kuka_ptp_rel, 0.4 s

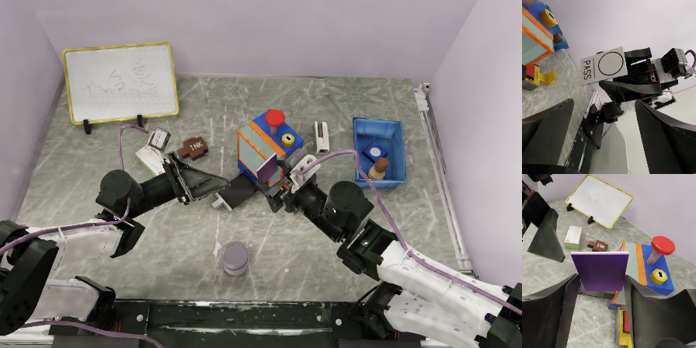R joints 47 53 27 25 2 -11, 248 -56 245, 71 71 -1, 69 -69 20, 55. L joints -27 75 18 68 38 -71, 231 45 238, 42 -89 18, -46 -4 89, 79. Camera -175 -14 938, 52 -3 -86, 1 -100 4

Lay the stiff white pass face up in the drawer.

R: PTP_REL {A1 -4.98, A2 2.80, A3 -1.38, A4 6.95, A5 -6.98, A6 16.27}
R: GRIP(42.6)
L: PTP_REL {A1 0.02, A2 0.01, A3 0.18, A4 -0.20, A5 0.13, A6 0.17}
L: GRIP(79.7)
